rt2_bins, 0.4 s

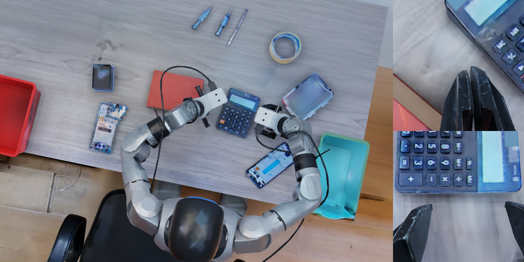R 331 -137 43, 15 55 -82, 98 -16 7, 66. L 347 16 32, 32 -45 -83, -80 -60 2, 0. Camera 177 39 1498, 5 1 -100, 20 -98 0

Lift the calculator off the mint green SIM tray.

0 128 129 112 128 128 128 52 128 120 113 128 128 128 255
